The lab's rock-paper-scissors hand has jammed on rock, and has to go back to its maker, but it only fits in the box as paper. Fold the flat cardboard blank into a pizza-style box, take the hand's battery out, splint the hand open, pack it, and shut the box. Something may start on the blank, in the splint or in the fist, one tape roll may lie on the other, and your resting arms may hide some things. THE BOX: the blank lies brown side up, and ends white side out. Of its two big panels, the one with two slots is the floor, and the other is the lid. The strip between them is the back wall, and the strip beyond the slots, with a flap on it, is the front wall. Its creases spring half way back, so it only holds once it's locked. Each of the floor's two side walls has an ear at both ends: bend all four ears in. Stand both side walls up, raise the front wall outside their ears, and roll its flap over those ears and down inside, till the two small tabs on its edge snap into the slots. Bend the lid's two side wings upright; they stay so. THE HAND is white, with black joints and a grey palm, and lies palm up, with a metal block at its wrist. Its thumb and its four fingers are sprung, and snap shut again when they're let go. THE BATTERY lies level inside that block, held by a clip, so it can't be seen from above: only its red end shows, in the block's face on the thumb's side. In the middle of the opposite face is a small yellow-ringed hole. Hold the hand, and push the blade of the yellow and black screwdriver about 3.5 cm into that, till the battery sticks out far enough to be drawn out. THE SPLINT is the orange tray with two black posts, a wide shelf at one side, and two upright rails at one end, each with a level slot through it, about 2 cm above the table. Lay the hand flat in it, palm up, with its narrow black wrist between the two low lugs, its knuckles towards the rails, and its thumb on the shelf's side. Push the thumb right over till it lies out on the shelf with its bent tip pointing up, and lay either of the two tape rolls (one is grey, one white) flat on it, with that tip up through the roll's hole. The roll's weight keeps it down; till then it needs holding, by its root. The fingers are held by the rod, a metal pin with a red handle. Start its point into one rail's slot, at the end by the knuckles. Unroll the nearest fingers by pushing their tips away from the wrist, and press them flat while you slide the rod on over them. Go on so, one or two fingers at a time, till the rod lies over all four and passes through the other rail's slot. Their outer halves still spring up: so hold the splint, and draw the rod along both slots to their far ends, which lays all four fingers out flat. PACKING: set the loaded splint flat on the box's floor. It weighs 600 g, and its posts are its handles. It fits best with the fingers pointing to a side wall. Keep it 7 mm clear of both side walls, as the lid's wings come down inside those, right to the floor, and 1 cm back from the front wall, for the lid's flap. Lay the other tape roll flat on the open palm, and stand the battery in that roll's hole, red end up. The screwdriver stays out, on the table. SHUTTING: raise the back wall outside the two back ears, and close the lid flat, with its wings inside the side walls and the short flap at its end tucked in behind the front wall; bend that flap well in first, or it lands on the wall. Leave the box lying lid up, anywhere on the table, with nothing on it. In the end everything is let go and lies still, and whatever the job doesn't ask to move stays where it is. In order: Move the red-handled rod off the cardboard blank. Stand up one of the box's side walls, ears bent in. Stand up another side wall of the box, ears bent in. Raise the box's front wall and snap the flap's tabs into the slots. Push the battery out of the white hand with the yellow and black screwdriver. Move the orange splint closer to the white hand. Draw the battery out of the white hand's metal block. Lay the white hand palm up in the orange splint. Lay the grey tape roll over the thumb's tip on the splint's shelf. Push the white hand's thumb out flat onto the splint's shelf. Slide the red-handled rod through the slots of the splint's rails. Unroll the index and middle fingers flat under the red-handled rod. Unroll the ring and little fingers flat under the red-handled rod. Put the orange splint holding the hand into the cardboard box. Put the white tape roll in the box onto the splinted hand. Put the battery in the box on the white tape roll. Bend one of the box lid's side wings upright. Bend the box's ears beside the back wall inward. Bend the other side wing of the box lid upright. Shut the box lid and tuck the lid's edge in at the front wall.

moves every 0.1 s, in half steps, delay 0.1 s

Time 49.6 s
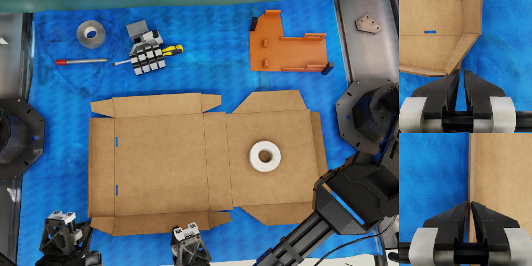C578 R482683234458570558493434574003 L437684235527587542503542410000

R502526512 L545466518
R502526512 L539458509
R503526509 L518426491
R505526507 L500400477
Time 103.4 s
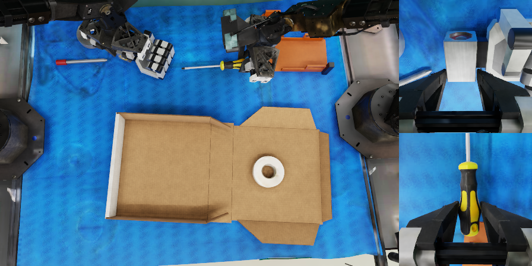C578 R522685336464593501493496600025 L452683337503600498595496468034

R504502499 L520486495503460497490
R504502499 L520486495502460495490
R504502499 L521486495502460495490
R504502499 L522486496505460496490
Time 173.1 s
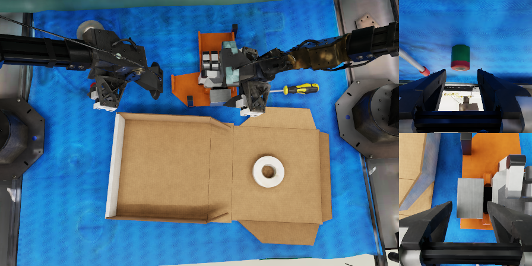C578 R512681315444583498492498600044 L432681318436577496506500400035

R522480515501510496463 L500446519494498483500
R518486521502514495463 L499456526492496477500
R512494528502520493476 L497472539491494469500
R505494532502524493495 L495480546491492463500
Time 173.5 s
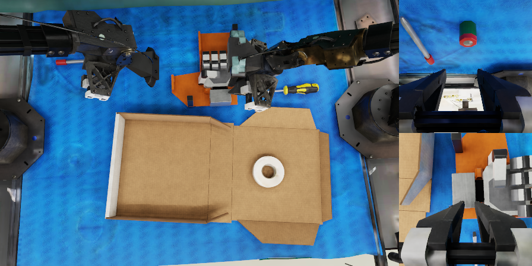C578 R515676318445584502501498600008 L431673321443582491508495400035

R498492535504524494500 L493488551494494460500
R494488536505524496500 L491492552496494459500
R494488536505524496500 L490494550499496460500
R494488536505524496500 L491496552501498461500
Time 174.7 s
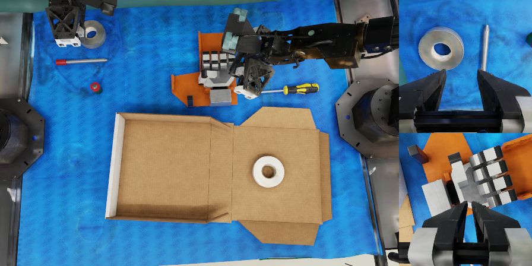C578 R516674328452586516527497596004 L426673348500600494507494400035

R497504503 L502528499
R497504503 L503530497
R497504503 L501528497
R499506503 L501526496
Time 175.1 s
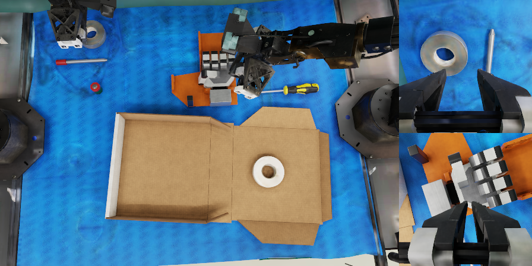C578 R516674328452586516527497596004 L426676349503600495507495400035

R499504503 L501524496
L499524496
L501522496
L501518496
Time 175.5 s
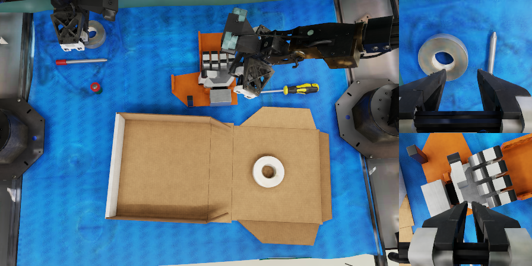C578 R516674328452586516527497596004 L426679349503600495507495400035

L501512496
L501508496
L499506496
L501506496
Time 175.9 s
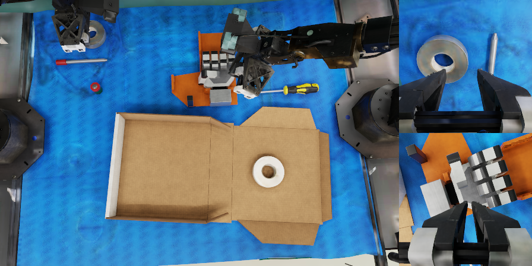C578 R516674328452586516527497596004 L426681349503600495507495400035

L501506496
L501506496
L501506496
L501506496
L501506496
L499506496
L501506496
L501504496
L499502496
L499502496
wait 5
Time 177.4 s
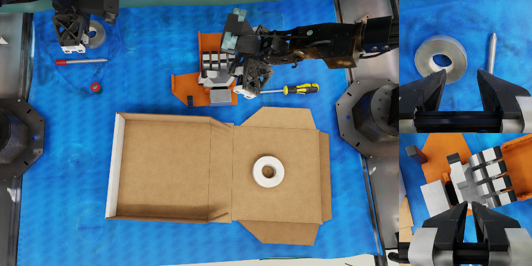C578 R515674328452586516527497596004 L426681349503600495506495400035

hold
L501508502
L501516504
L501524504499502503500
L499528504
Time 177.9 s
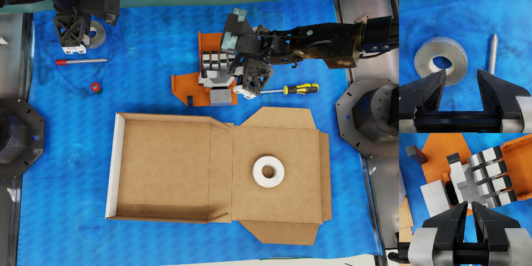C578 R515674328452586516527497596004 L426683349503600495506495400035

L499524504
L501520502
L498520501
L497520499
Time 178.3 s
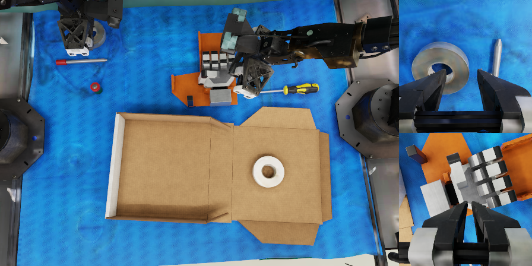C578 R515674328452586516527497596004 L427687350502600494506494400035

L498516501
L498514501
L498514501
L498508501
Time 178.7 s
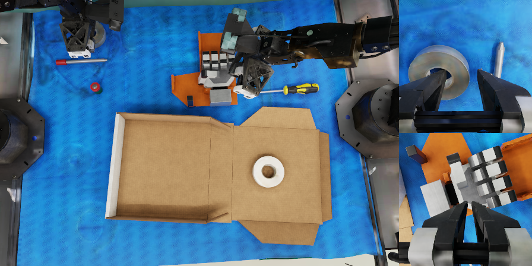C578 R515674328452586516527497596004 L426689350502600494505494400035

L498504501
L498502501500500500464
L498502501500500500464
L498502501500500500476
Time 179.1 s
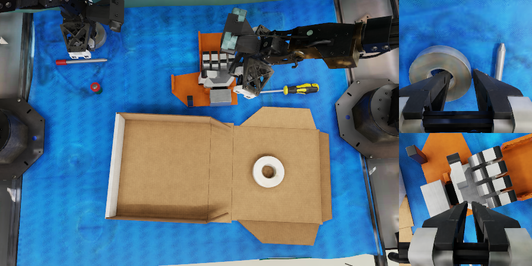C578 R515674328452586516527497596004 L426690350502600495505494400024

L498502501500498500476
L498502501500498500476
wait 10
R494514500 L498476501
R487530500502498499500 L498450501
R479532501 L501430502
R472526499 L506420506504502499490
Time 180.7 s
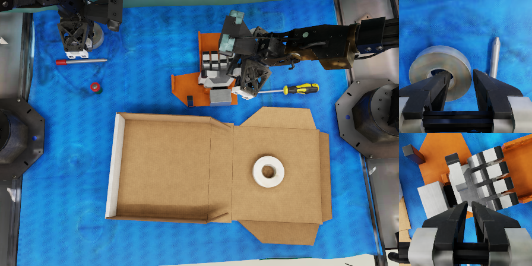C578 R514677329452586517527496596004 L425687348501600492505492400024

R463514496 L512426504506508498490
R457506492 L518432502505514496490
R454500489 L528446494505524496490
R451500488 L535458485505534496490
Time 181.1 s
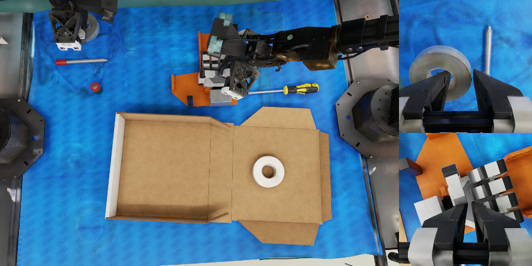C578 R509680330453586517527496596004 L426677348500600493501493400024

R451498488 L543470478504542494490
R452498490 L546476475504546494490
R454500489 L546478475504546494490
R454502489 L548478474504546494490
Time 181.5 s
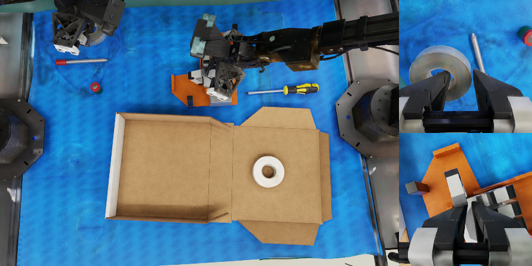C578 R501680329453586517527496596004 L431674344500600493476493403024

R457508488501498502500 L548478474504546494490
R460514489499498504500 L548478474504546494490
R473518490503498514500 L548478474504548494490
R484520491506498523500 L548480472504548494490
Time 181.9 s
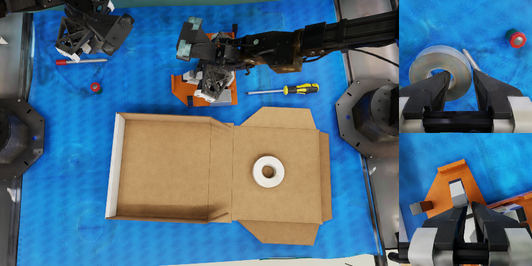C578 R494682329451586517527496596004 L437673340499600494450494414024

R505516490509496531500 L548478472504546492490
R523512492504490528500 L548480472504546492490
R523508492502488516500 L534482482504530494490
R517500500500494506500 L523484492502514495490
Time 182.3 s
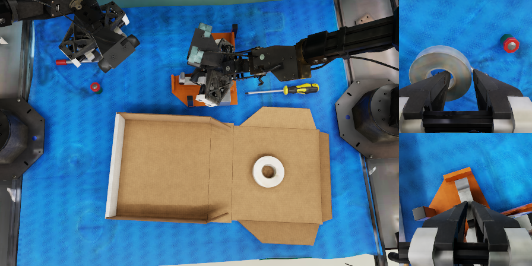C578 R493683327437575518525498597003 L443672336499600494428495430024

R515502505 L515486499503504497490
R513502506 L514484504
R513500506 L511484502
R513500506 L511486502
